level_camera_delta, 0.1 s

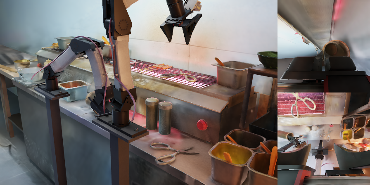R 161 136 1076, 36 88 31, 66 0 -75, 87. L -172 490 1360, 32 25 91, -30 94 -15, 4. Camera 575, 0 32 95, 100 0 0

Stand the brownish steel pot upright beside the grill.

R500500500 L502495500502502501496
